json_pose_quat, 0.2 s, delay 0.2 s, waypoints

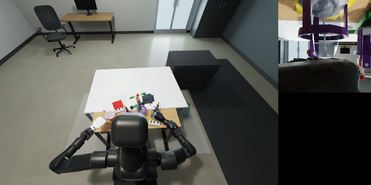R 480 -197 126, 92 15 -35, -16 99 -1, 24, tips -54 93 165, -58 136 178, -50 91 113, -69 94 108, -86 95 101. L 361 312 131, 61 11 -78, 53 -79 30, 44, tips -5 113 152, -4 179 160, 16 107 102, 27 112 103, 43 113 105. Camera -95 -35 1141, 63 1 -78, 2 -100 0
{"right": {"position": [0.480, -0.197, 0.126], "rotation": [0.568, -0.069, 0.819, 0.044], "gripper": 0.024, "thumb": [-0.054, 0.093, 0.165], "index": [-0.058, 0.136, 0.178], "middle": [-0.050, 0.091, 0.113], "ring": [-0.069, 0.094, 0.108], "little": [-0.086, 0.095, 0.101]}, "left": {"position": [0.361, 0.312, 0.131], "rotation": [0.056, 0.890, 0.318, 0.324], "gripper": 0.044, "thumb": [-0.005, 0.113, 0.152], "index": [-0.004, 0.179, 0.160], "middle": [0.016, 0.107, 0.102], "ring": [0.027, 0.112, 0.103], "little": [0.043, 0.113, 0.105]}}

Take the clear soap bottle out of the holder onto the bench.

{"right": {"rotation": [0.571, -0.072, 0.816, 0.047], "gripper": 0.000, "thumb": [-0.054, 0.092, 0.165], "index": [-0.058, 0.137, 0.178]}, "left": {"position": [0.336, 0.316, 0.106], "rotation": [0.009, 0.873, 0.223, 0.433], "gripper": 0.050, "thumb": [-0.005, 0.114, 0.152], "index": [-0.004, 0.178, 0.160]}}
